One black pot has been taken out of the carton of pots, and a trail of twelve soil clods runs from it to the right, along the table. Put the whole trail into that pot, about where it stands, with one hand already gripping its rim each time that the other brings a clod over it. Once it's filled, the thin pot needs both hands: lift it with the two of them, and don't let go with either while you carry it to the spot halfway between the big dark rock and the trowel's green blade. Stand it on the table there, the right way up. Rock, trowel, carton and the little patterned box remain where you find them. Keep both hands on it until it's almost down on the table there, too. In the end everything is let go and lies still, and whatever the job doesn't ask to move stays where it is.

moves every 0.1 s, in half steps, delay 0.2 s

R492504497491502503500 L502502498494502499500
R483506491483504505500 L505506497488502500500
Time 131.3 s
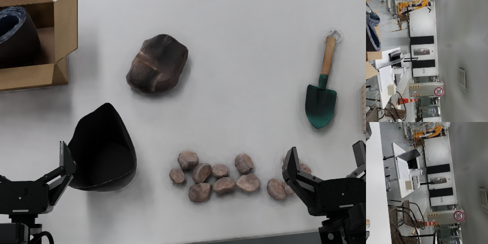C572 R559710311487500599598512513107e575697171 L442697309497486599600507504107e455699168

R472504485474504510500e522494489 L505502495484504499500e450490482
R466508482468506511500e529496497 L507504495482504499500e434488483
R460504482468504507500 L513504494480506501500
R460504482468504511500 L515506494478508499500
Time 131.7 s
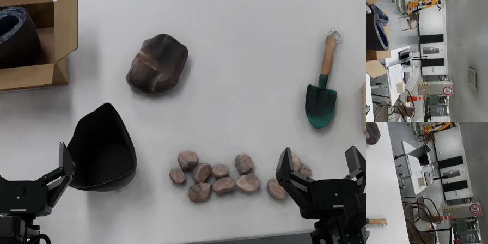C572 R556713310491516598598519506107e575697170 L442698308498496600600507502107e450698166

R464502484468506511500e497508520 L511502494478506499500e444488497
R466500486470506511500e499510532 L507502495480504501500e433486503
R465500488470504509500 L513502494479508503500
R466500486470506511500 L513504494478506499500
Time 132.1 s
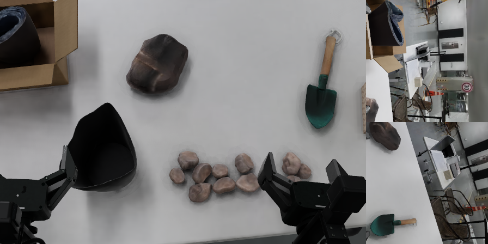C572 R549716305493540591596526496107e574698172 L444700307502513599600505498107e441696165

R467498489470508511500e497512554 L509498497480506499500
R471502491468506509500e508512562 L509498497480506499500e465498529
R471504491468504507500 L507498497478506500500e466498535
R473506492470506507500 L505498497480506501500
